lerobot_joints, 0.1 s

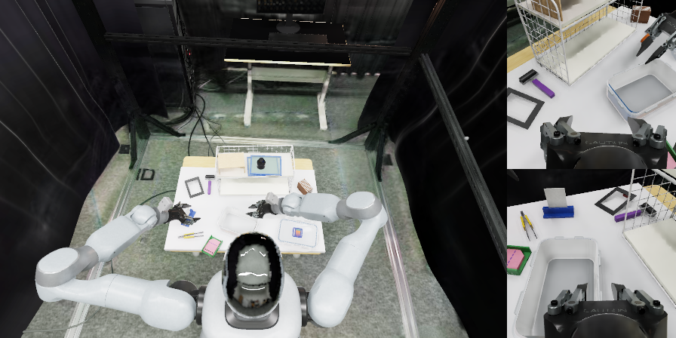R joints 34 57 -102 90 81 -2 -11, 508 22 85, 24 66 -71, 94 -34 0, 35. L joints -72 -12 131 -106 -70 10 22, 459 275 160, 44 -53 -73, -77 -64 0, 82. Camera -140 5 1406, 57 0 -82, 1 -100 1
{"right_j1.pos": 33.6, "right_j2.pos": 57.2, "right_j3.pos": -102.5, "right_j4.pos": 90.3, "right_j5.pos": 81.4, "right_j6.pos": -1.7, "right_j7.pos": -11.2, "right_grip.pos": 35, "left_j1.pos": -71.8, "left_j2.pos": -11.9, "left_j3.pos": 130.8, "left_j4.pos": -106.3, "left_j5.pos": -70.0, "left_j6.pos": 10.3, "left_j7.pos": 21.6, "left_grip.pos": 81}

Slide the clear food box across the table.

{"right_j1.pos": 33.6, "right_j2.pos": 57.2, "right_j3.pos": -102.5, "right_j4.pos": 90.3, "right_j5.pos": 81.4, "right_j6.pos": -1.7, "right_j7.pos": -11.2, "right_grip.pos": 33, "left_j1.pos": -72.0, "left_j2.pos": -11.7, "left_j3.pos": 130.7, "left_j4.pos": -106.4, "left_j5.pos": -70.0, "left_j6.pos": 10.4, "left_j7.pos": 21.6, "left_grip.pos": 82}
